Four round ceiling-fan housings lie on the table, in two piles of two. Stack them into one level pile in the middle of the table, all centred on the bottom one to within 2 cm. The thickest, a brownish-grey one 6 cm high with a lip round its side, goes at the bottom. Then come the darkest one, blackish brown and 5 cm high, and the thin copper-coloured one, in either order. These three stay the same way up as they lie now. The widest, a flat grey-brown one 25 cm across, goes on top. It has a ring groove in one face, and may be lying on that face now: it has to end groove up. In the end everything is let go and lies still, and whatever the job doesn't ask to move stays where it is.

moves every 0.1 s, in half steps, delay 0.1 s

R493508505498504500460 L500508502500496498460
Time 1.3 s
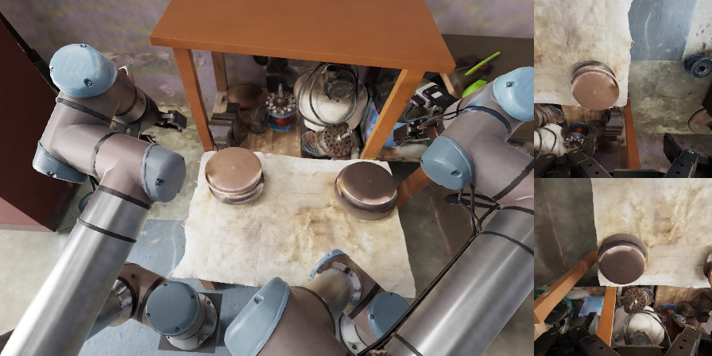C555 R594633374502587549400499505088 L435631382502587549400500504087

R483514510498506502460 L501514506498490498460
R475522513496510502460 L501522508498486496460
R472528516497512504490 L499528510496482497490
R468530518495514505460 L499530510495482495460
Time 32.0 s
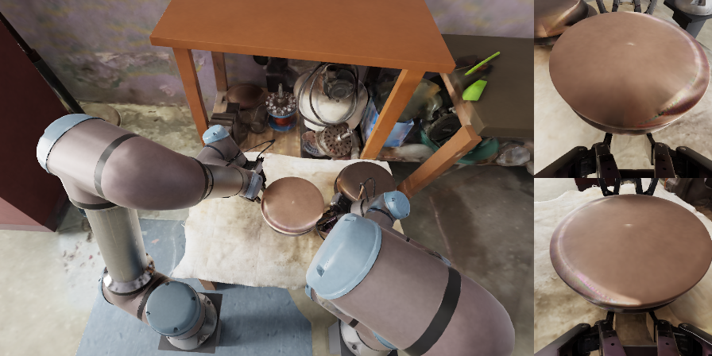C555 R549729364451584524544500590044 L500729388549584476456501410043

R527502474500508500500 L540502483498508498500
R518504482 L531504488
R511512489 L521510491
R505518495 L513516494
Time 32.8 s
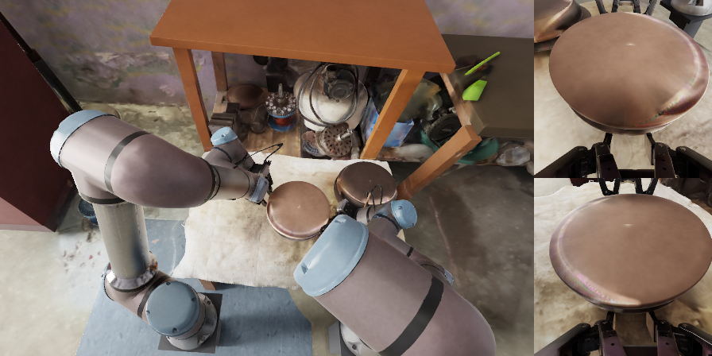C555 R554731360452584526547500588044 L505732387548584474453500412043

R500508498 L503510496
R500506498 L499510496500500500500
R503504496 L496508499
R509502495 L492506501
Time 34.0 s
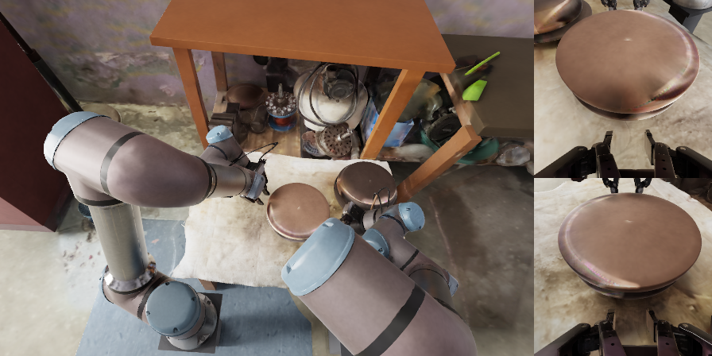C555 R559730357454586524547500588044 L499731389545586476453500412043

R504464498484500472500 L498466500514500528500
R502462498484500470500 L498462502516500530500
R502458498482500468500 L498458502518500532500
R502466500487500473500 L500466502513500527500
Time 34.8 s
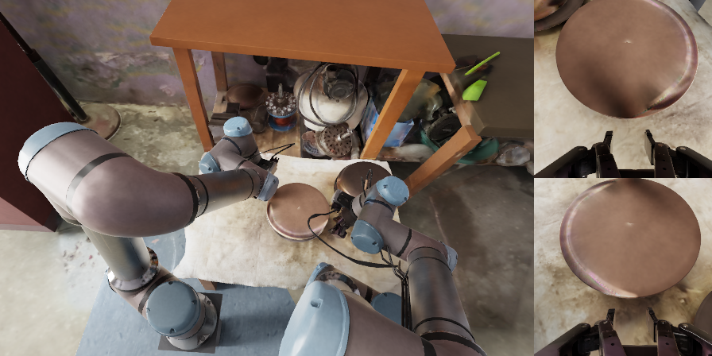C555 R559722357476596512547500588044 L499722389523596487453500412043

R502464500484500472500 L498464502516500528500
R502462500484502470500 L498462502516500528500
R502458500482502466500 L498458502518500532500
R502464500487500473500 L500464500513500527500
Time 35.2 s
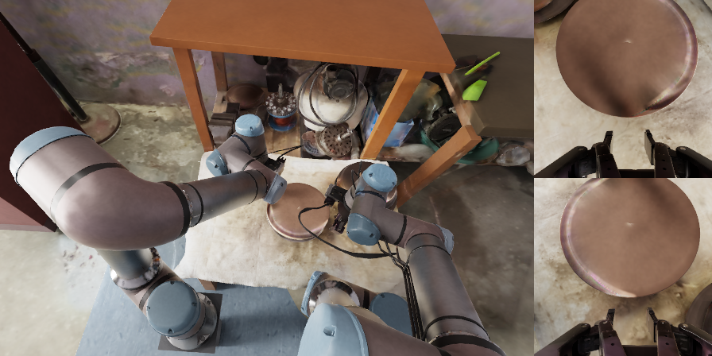C555 R559717357488599506547500588044 L498718389511599494452500412043

R502474500490500481500 L500474500510500519500
R502484500495500489500 L502484500505500511500
R502492500497500494500 L502492500503498506500
hold
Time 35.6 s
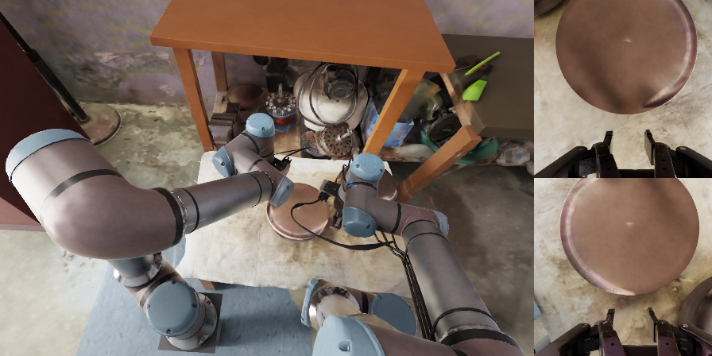C555 R559714357497600501547500588044 L498715389502600498452500412043

hold
hold
hold
hold
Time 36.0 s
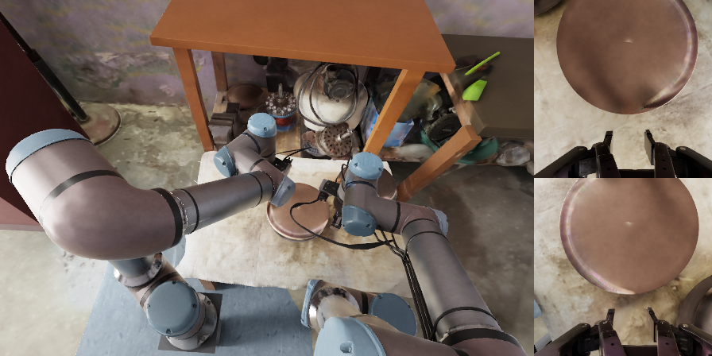C555 R560713357498600501547500588044 L499714389501600499453499412043

hold
hold
R509498505500500500460 L511496505500500500460
R517494510500500500460 L519490508500500500460
R526490513500498500460 L530486510500500500460
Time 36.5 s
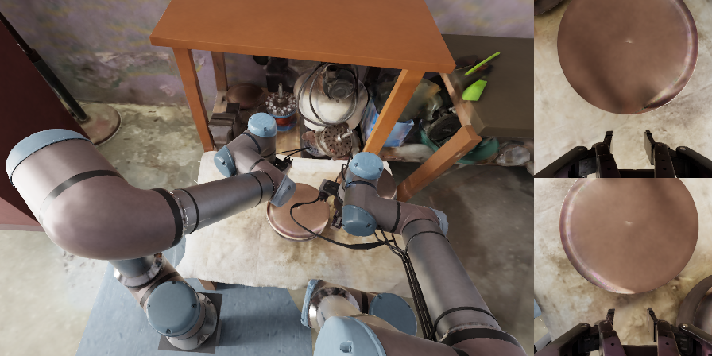C555 R560713357499600501547500588044 L499714389501600499453500412043

R532486516 L536484512
R537488518500498500466 L540488513500500500468
R541492519500498500482 L540492515500500500483
R543494521 L542496515
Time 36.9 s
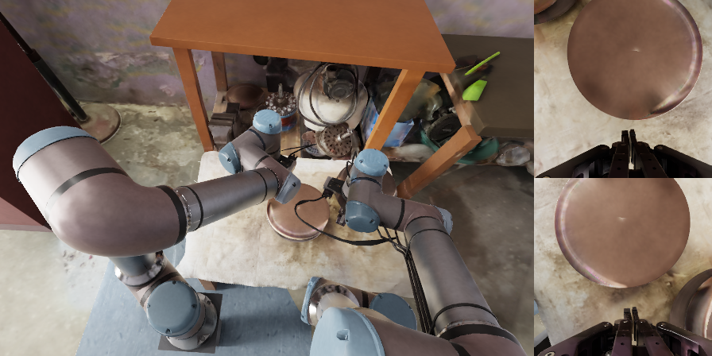C555 R564712358499600501547500588003 L503712391501600499453500412003

R545498520 L542498515
R545498520 L542500515500498500500
R545498520 L542500515
R547498520 L542500515
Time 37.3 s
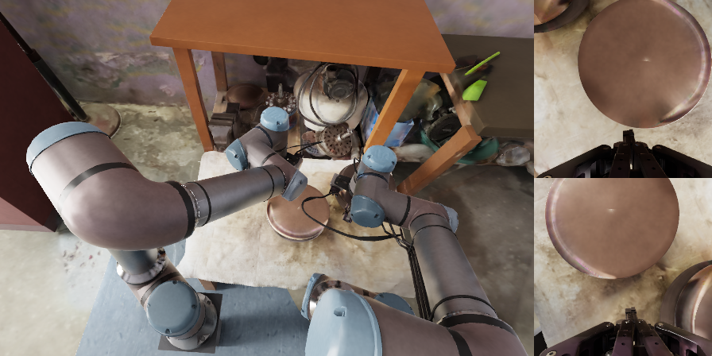C555 R569712361499600500546500589000 L508712393502600499454500411000

R545498520 L540500515
R545498520500498500500 L540500517
R545500520 L540502517500498500500
R545500520 L542502517
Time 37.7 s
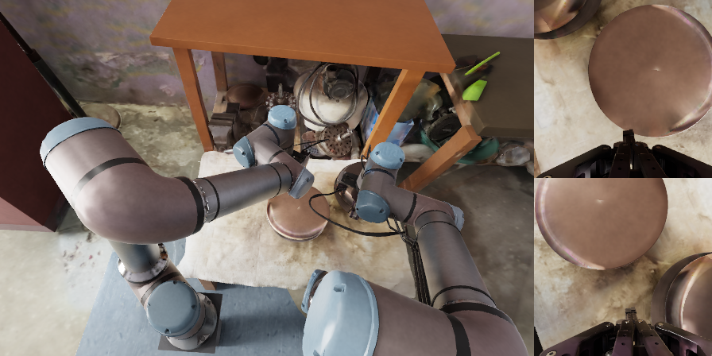C555 R574712363499600500546500589000 L513711395502600499454500411000

R547500520 L542502517
R547500520500498500500 L542502515
R547498520 L542502515
R547498520 L542502515500498502500
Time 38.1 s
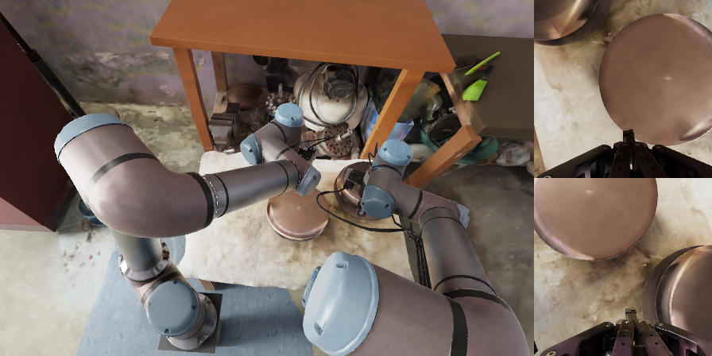C555 R580712365498600500545501589000 L518711397502600499455500411000

R545498520502498500500 L542502515
R545500520 L542502517
R545500520 L540502517
R545500520500498500500 L540502517498498500500
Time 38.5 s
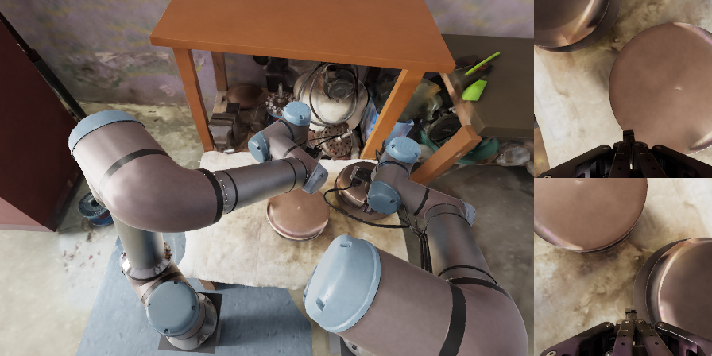C555 R585711368498600500545500589000 L523711399502600500455500411000

R547500520 L540502517
R547500520 L542502517
R547500520500496500500 L542502515
R547500520 L542502515500498500500
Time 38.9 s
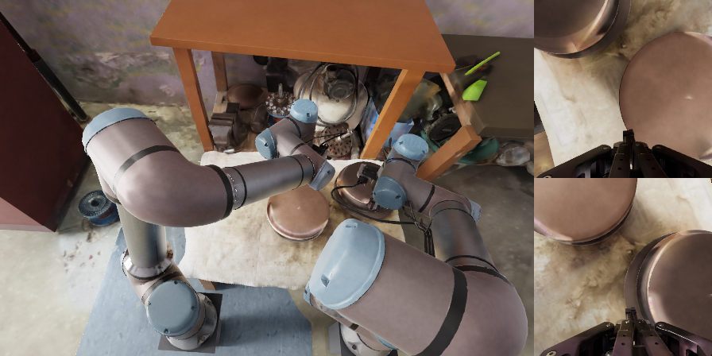C555 R591712370498600500544500590000 L528711401502600499456500410000

R545498520 L542502515
R545498520 L542502515
R545498520 L542502515
R547500520 L542502517
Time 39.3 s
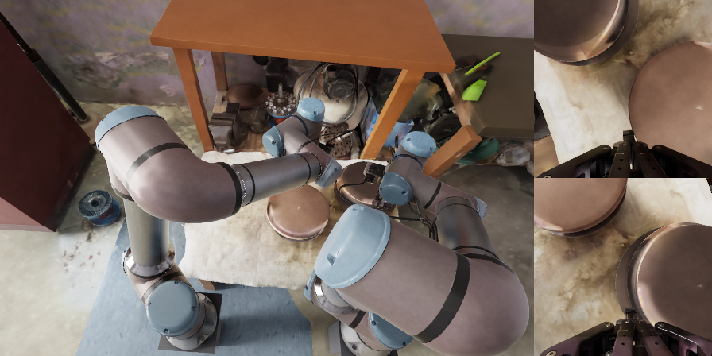C555 R596712372498600500543500590000 L533711403502600499457500410000

R547500520 L542502517500498500500
R547500520 L542502517
R547500520500498500500 L540502517
R547500520 L540502515
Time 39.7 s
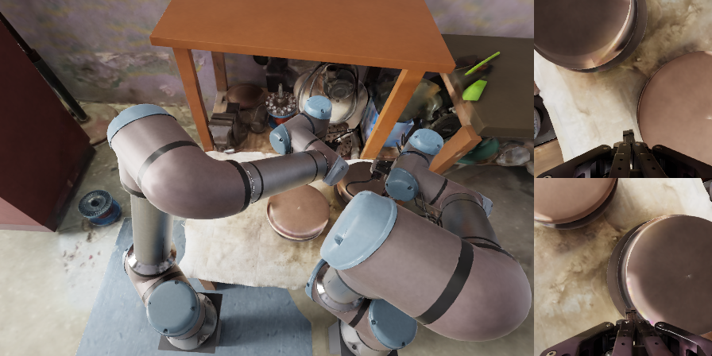C555 R602712375498600500543500590000 L539711405502600499457500410000

R545500520 L540502515500498502500
R545500520 L540502515
R545500520500498500500 L542502515
R547500520 L542502517500498500500
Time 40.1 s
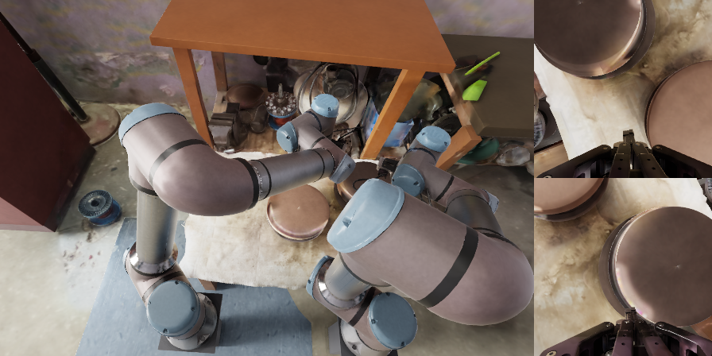C555 R607712377498600500542501591000 L544711407502600500458500409000

R547500520 L542502517
R547500520502498500500 L542502517
R547500520 L542502517498498500500
R547498520 L542504515
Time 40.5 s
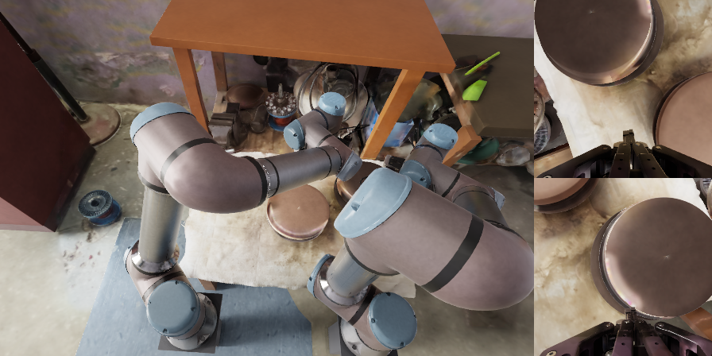C555 R613712379498600500542501591000 L549711409502600500458501409000

R545498520500498500500 L542504515
R543500521 L540504515
R541500519 L538504513500498502500
R538500517 L534502512
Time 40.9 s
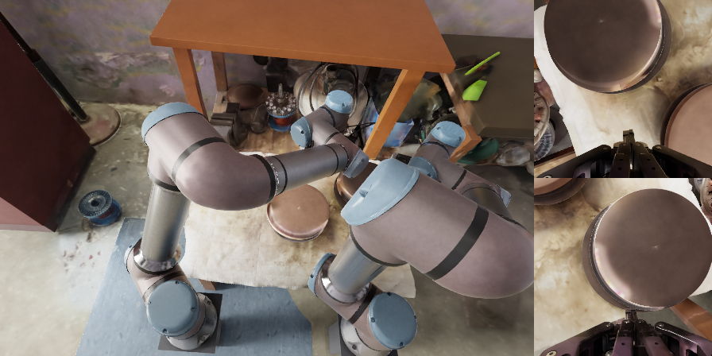C555 R618712382498600501541500591000 L554711411502600499459500409000

R534500516500498500500 L532502512
R532500514 L528502511
R528500513 L526504511
R526500511 L523504509
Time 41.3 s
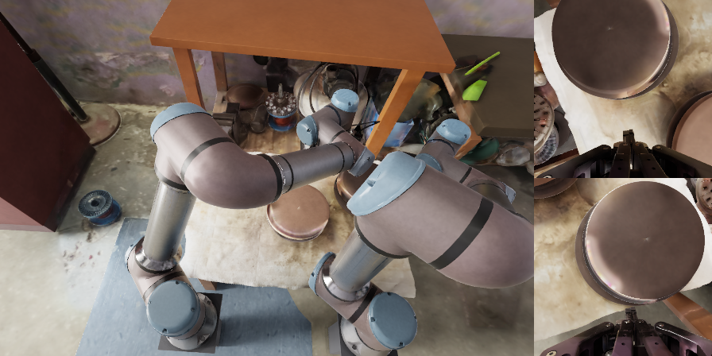C555 R622712384498600501541500591000 L558711412501600499460500409000

R523500509 L519504508
R521500509 L517502506
R519500508 L517502506
R517500508 L515502506500498500500
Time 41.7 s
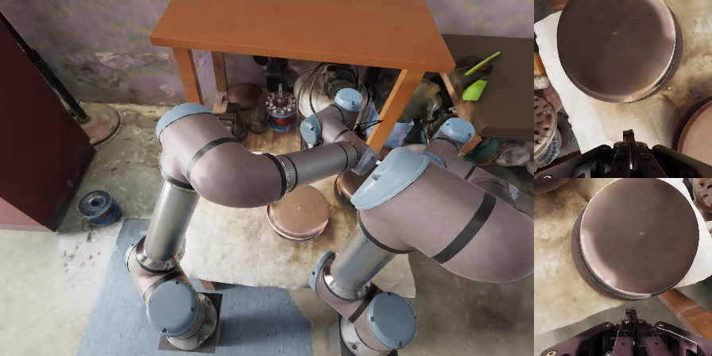C555 R625712385498600501540500591000 L560712413501600500460500409000

R515502506 L513502504
R513502506500498500500 L513504504
R511500505 L510504503
R511500505 L510504503
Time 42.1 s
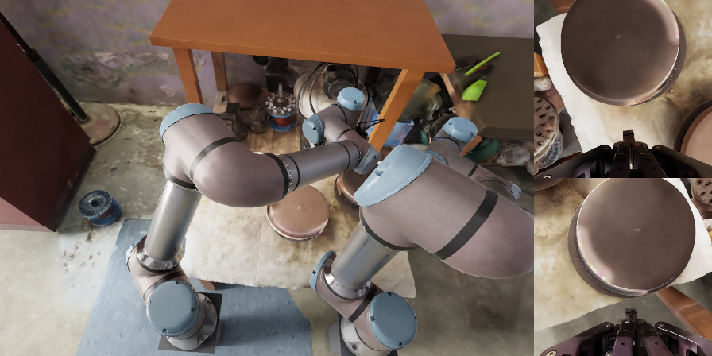C555 R627712386498600501540500592000 L562712414502600500460500408000

R511500505 L508504503
R509500505 L508502503
R509500505 L506502503
R509500505 L506502501
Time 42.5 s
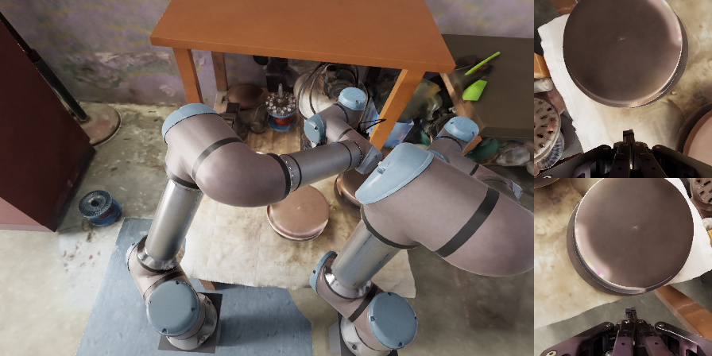C555 R628712386498600501540500592000 L563712414502600500460500408000

R508500503 L506502501
R508500503 L506502501
R506500503 L506504501
R506500503 L506504501
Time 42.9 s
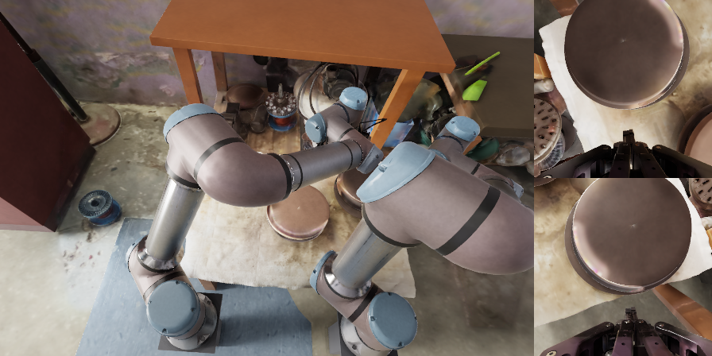C555 R629712387498600501540500592000 L564712415502600500460500408000

R506500503 L506504501
R506500503 L506504503
R506500503 L506502503
R504500503 L504502501
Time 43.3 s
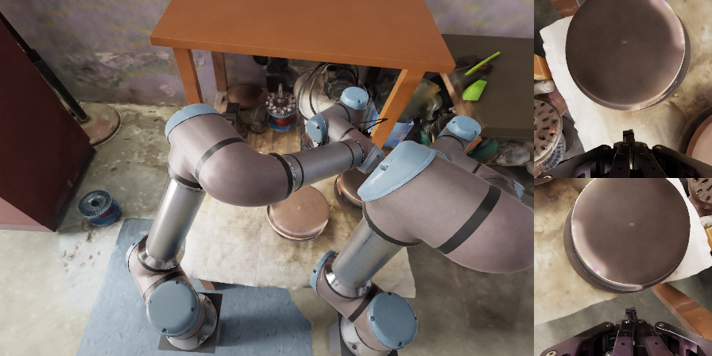C555 R630712387498600501540500592000 L565712415502600500460500408000

R504500501
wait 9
R496512502 L502510500
R494524503 L502518500
R493536505 L504528498
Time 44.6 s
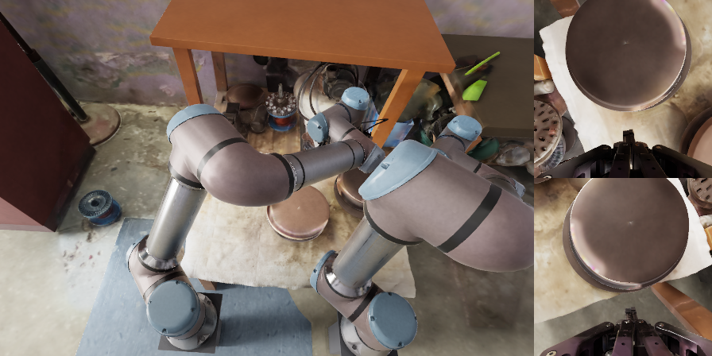C555 R631712387498600501540500592000 L565712415501600499460500408000

R489544505 L502534498
R489548505 L502538498
R489548505 L502540498
R488548503 L502540498
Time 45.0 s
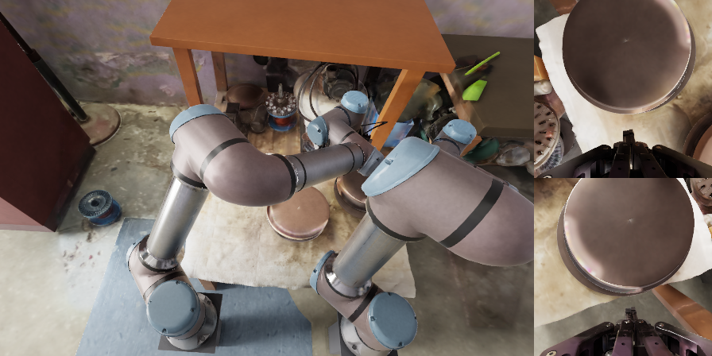C555 R630717388498600501540500592000 L566716415501600500460500408000

R488546503 L501538496
R485538506 L509532495
R481528506 L515524492
R479518509 L515516492
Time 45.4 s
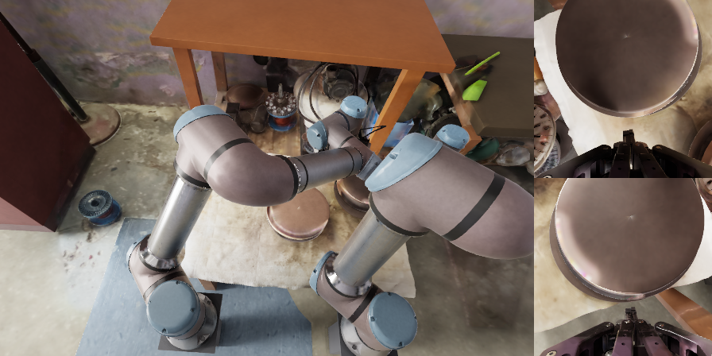C555 R628722389498600501540500592000 L566720415501600500460500408000

R481512506 L515510492
R483506506 L513506494
R486504504 L513502494
R488502503 L512500497
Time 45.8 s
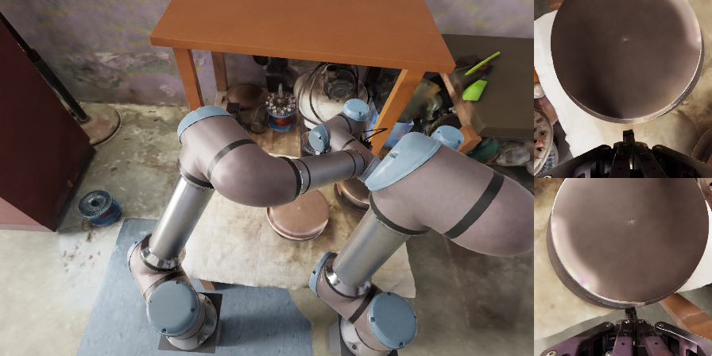C555 R626723389498600501540500592000 L568722414501600499460500408000

R488502503 L512500497
R488502503 L510498497
R490504501 L510498497
R488504502 L509498495
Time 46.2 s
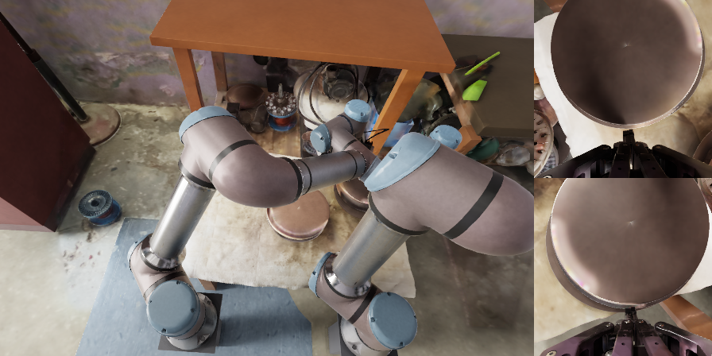C555 R626723390499600501540500592000 L569722413501600500461500408000

R488504502500498502500 L511496493498500498500
R486504502 L513496492
R484504502 L515496492498502496500
R486502504 L515494492
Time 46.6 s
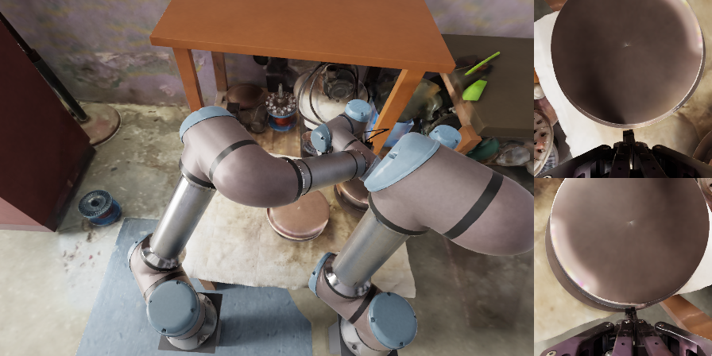C555 R626723390499600501540500592000 L569722413501600500461500408000

R486502504 L517494492
R486498504 L517488492
R486492504 L517482492
R486480504 L517472494
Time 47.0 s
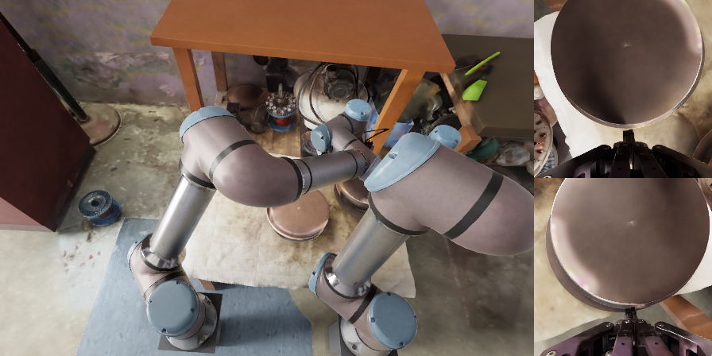C555 R626723390499600500539500592000 L569722413501600499461499408000

R487468506 L517460494
R487464506 L517454494
R487472506 L517462494
R487480506 L517470494
